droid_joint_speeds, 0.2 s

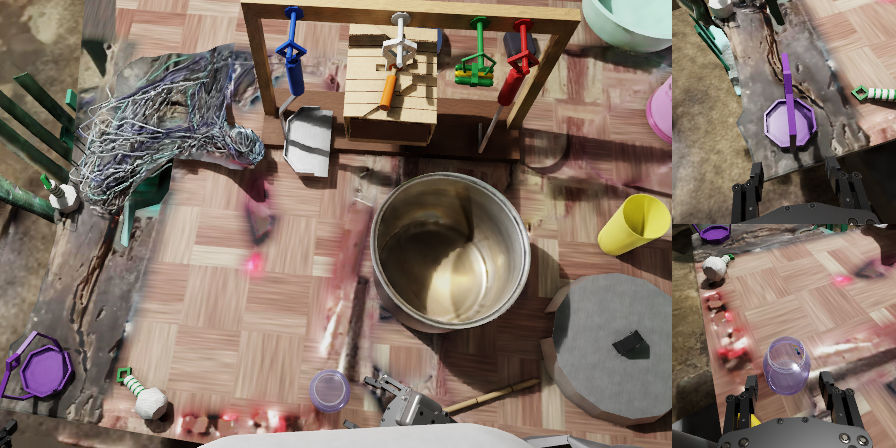R joints 38 53 -122 -109 32 -17 -29, 179 -20 101, 41 78 -47, 89 -46 0, 59. L joints -17 92 109 -81 -80 -55 -16, 172 512 90, 71 -29 -64, -38 -93 0, 61. Camera 127 20 967, 35 -1 -94, -2 -100 0

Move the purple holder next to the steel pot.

[0.00, 0.00, 0.00, 0.00, 0.00, 0.00, 0.00, 0.18, 0.00, 0.00, -0.01, 0.00, 0.00, 0.00, 0.00, 0.20]
